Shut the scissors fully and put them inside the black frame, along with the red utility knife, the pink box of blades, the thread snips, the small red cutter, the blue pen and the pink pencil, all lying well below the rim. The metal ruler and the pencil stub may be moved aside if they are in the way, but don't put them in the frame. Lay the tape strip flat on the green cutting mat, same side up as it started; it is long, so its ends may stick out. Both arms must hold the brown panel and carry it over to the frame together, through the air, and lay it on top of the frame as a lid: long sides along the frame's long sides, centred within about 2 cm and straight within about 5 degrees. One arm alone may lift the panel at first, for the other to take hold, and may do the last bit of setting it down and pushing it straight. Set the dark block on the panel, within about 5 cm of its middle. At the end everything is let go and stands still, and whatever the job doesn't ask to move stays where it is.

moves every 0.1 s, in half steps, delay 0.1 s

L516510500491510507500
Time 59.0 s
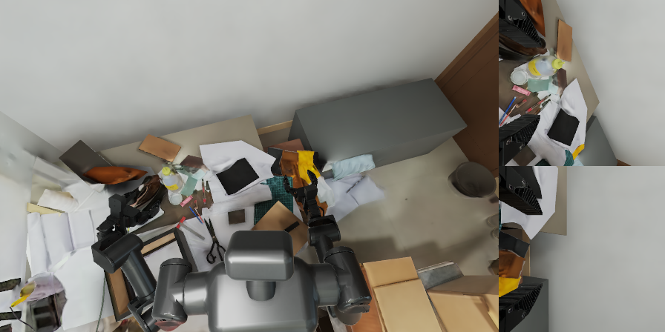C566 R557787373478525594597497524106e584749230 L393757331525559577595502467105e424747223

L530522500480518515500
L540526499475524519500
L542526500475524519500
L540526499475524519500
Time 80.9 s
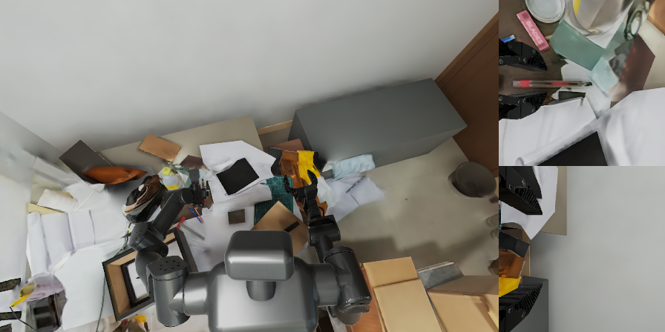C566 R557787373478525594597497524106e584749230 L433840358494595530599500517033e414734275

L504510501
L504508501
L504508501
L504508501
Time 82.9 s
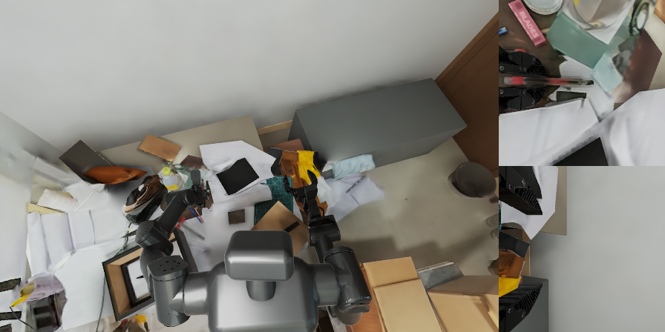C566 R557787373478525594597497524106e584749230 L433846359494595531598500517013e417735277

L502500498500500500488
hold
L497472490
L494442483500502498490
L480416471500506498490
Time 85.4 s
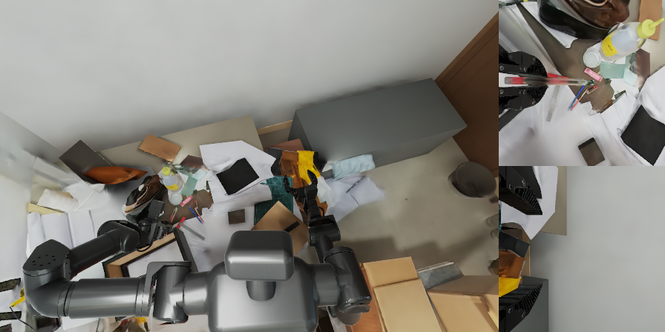C566 R557787373478525594597497524106e584749230 L404798304509595530595500470013e378665245

L474502442498520500490
L462502426498522502490
L476502450498512500490
L474504450496512501490
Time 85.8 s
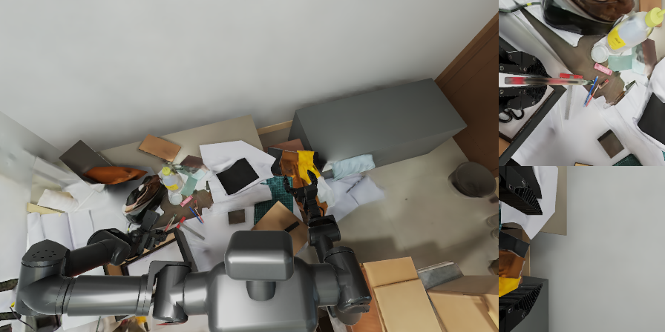C566 R557787373478525594597497524106e584749230 L398798294513595529591500458013e380658246

L471500444498518500490
L459502428498520502490
L472502450498512502490
L476510452498512500490
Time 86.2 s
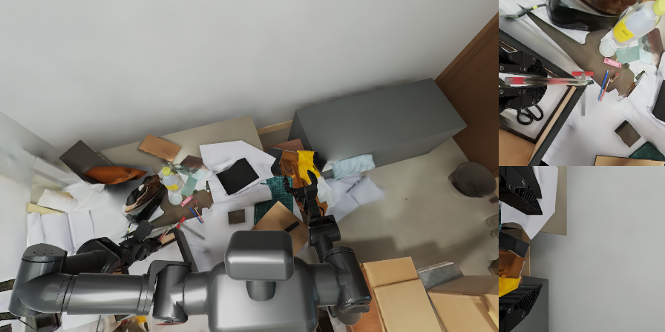C566 R557787373478525594597497524106e584749230 L393798284516595527585500447013e381655245

L473514446500520500490
L462520426498522502490
L478512455498512500490
L484532470498508500490
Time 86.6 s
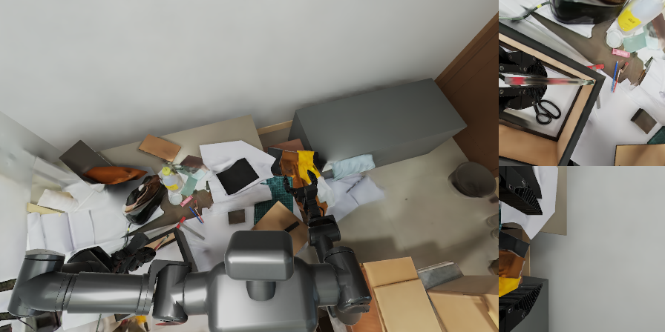C566 R557787373478525594597497524106e584749230 L388801274519595524578500437013e380658244

L489554476500510500490
L486568468498512500490
L491570481500510500490
L495572493
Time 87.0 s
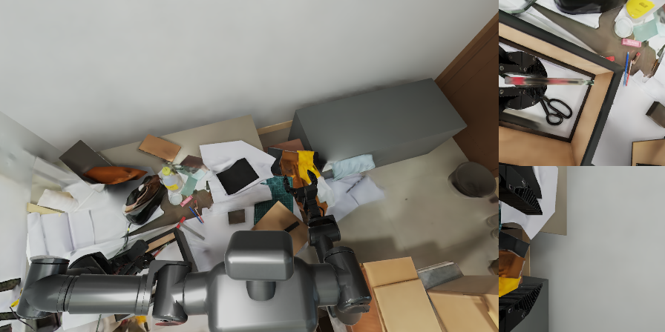C566 R557787373478525594597497524106e584749230 L386813269521595523572500431013e378668242

L500574500500504500490
L500546502
L499544504
L497560504500504500490
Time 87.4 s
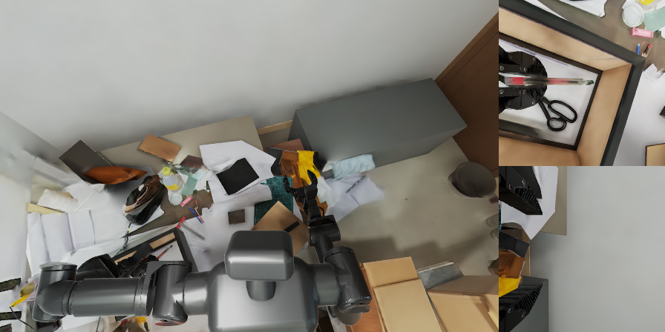C566 R557787373478525594597497524106e584749230 L385824269522595522571500429013e377681239

L502568500
L497544506
L497536506502502500490
L497536506
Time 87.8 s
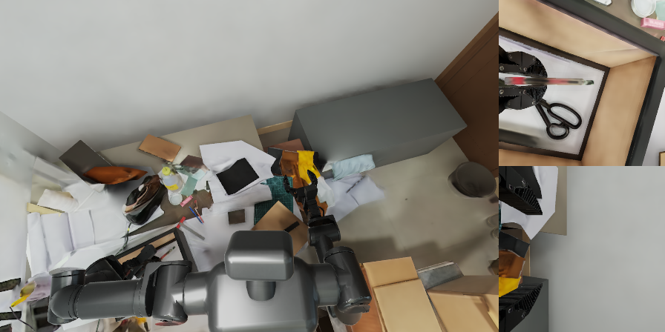C566 R557787373478525594597497524106e584749230 L385835269522595521569500428013e378692236

L501534504
L499526506500502500490
L499522504
L497518504
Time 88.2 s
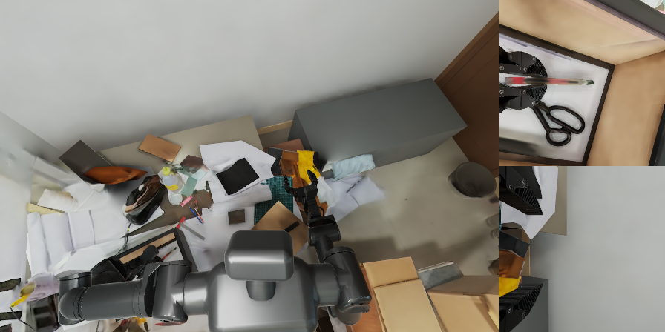C566 R557787373478525594597497524106e584749230 L386841269523595521568500427013e379698235

L499514504
L499510504
L501510504
L500510502500502500490
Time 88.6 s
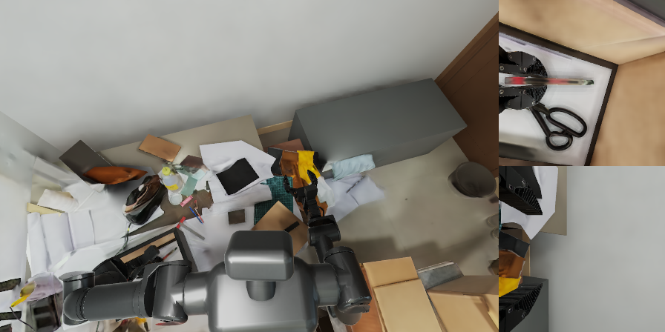C566 R557787373478525594597497524106e584749230 L385844269523595521568500427013e380701235

L501508504
L499508504
L501504504502500500515
L502502502502500500515
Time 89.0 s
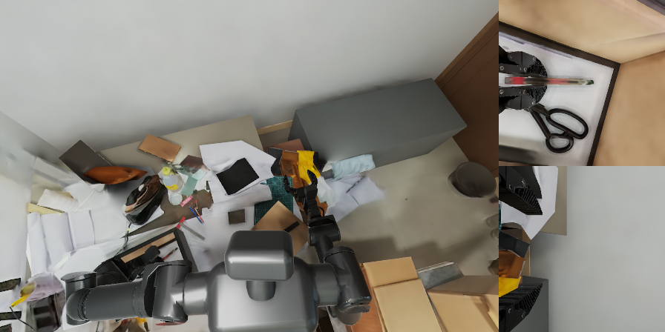C566 R557787373478525594597497524106e584749230 L386845269523595521568500426013e381703234

L500500502500500500513
L500500500500500500506
hold
hold
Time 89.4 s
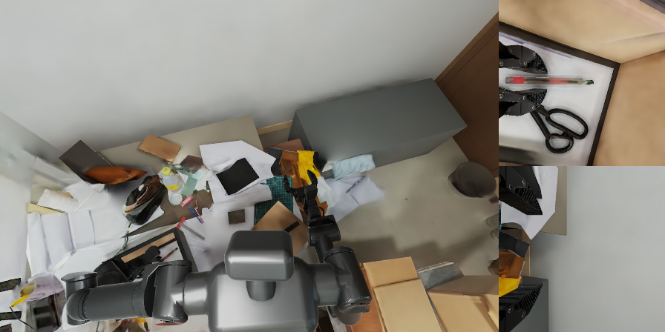C566 R557787373478525594597497524106e584749230 L386845269523595521568500426026e380700235

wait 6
L500454500
L500406500
L498384498
L509386493
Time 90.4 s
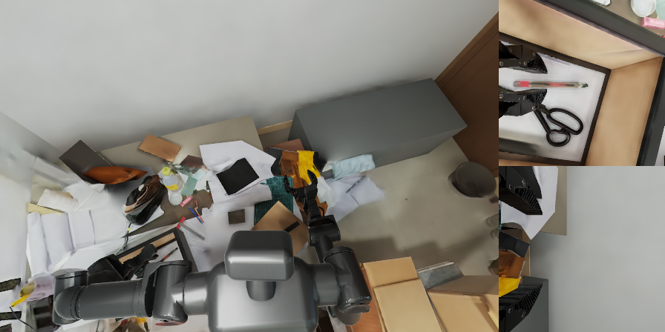C566 R557787373478525594597497524106e584749230 L385830270522595522568501427027e378688237

L517392510503494490500
L521396527510486487500
L529410542514478486500
L533420555514474484500
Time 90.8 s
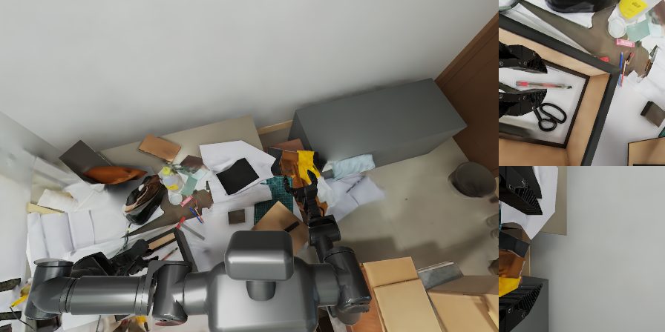C566 R557787373478525594597497524106e584749230 L388809276526591531575501434027e377670242

L534446559512476485500
L530464559507478491500
L534470559505480493500
L522478543505488497500
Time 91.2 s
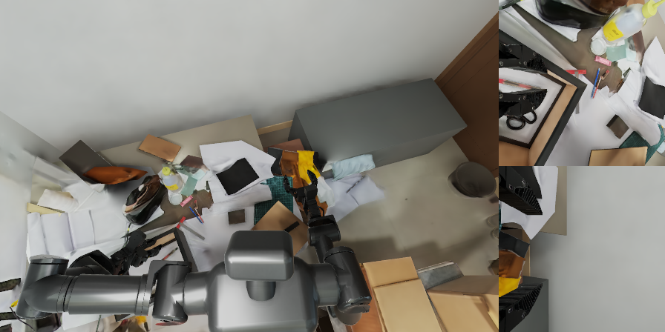C566 R557787373478525594597497524106e584749230 L394800288527587541585498448027e378664243

L522488543502488498500
L527492554500482500500
L539486572502482498500
L530490546501490496500
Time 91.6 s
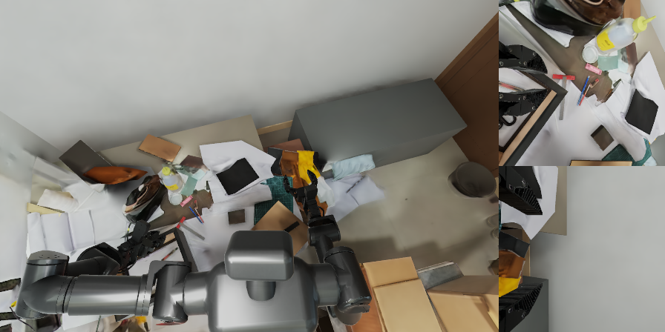C566 R557787373478525594597497524106e584749230 L399799298522587545591499458027e378663243

L528500546498488498506
L529508554496482501506
L543504572498482500505
L529500550500490498500
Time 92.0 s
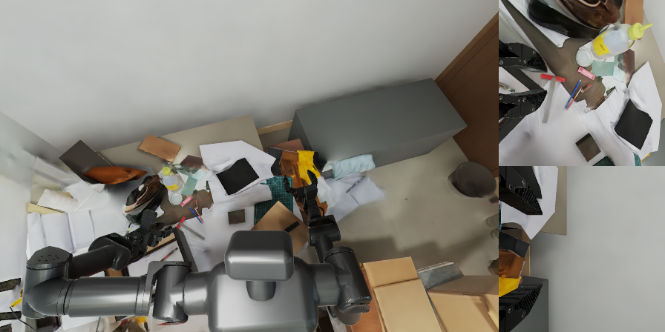C566 R557787373478525594597497524106e584749230 L404800308516588544595498469032e378669243

L526508548498488498500
L525524552492480501500
L535526567494480499500
L522512549498488498500
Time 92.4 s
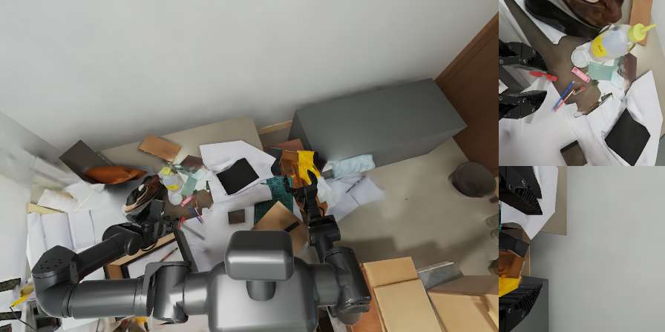C566 R557787373478525594597497524106e584749230 L409805318511590542598497480032e377681243

L516520545496486499500
L516536547492482503500
L533542557492480499500
L518524543496486497500
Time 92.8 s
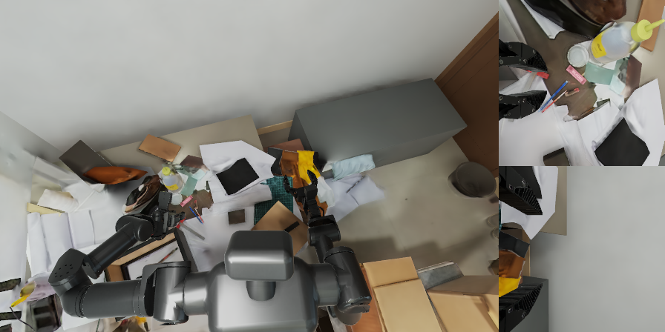C566 R557787373478525594597497524106e584749230 L413812326505592538600498492032e380700243

L515528538494486497500e532578516
L511546540490484501500e544592530
L526556546488480498500
L514532534492488499500
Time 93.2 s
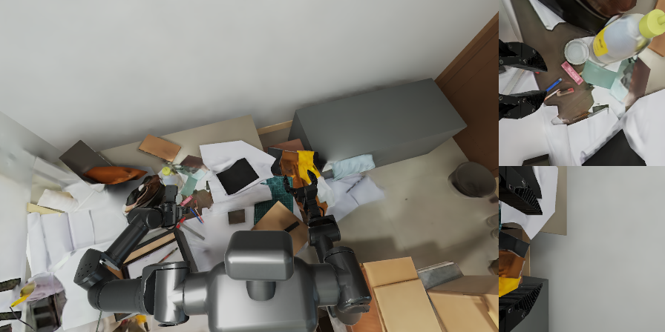C566 R557787373478525594597497524106e584749230 L415820333501595532600497504032e388717248

L518534531492488499500
L513546536490484501500
L527554538488484498500
L514536528492488501500
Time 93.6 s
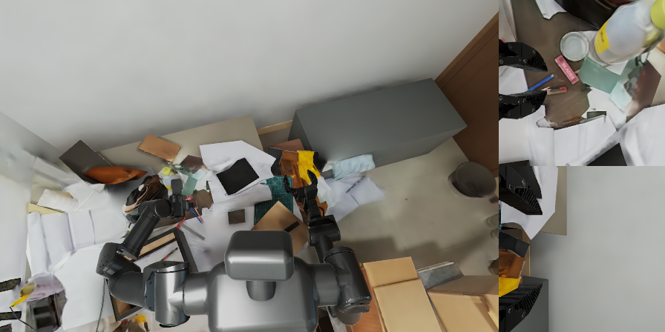C566 R557787373478525594597497524106e584749230 L419829340499597526599497514032e397727257

L511530524494490501500
L509530521492490499500
L511528520492492499500
L506520517496494501500
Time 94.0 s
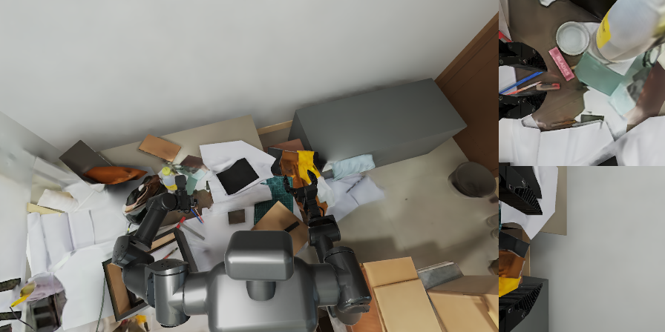C566 R557787373478525594597497524106e584749230 L421835344497598521598498521032e404732264

L506516513496494501500
L507514511496496499500
L505512509498496500500
L503510506
